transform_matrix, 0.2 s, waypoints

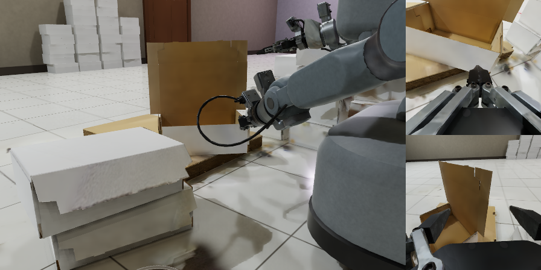R 412 -204 366, 94 16 -30, 17 -99 1, 101. L 341 10 156, 74 -47 -47, -46 -88 16, 0. Camera -193 786 428, 63 -71 -30, -75 -66 0
right matrix: 0.292 0.171 0.941 0.412 0.059 -0.985 0.161 -0.204 0.955 0.009 -0.297 0.366; gripper: 0.101
left matrix: 0.489 -0.456 0.743 0.341 -0.100 -0.876 -0.472 0.010 0.867 0.156 -0.474 0.156; gripper: 0.000

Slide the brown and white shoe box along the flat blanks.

left matrix: 0.503 -0.469 0.726 0.344 -0.104 -0.867 -0.487 -0.004 0.858 0.169 -0.485 0.145
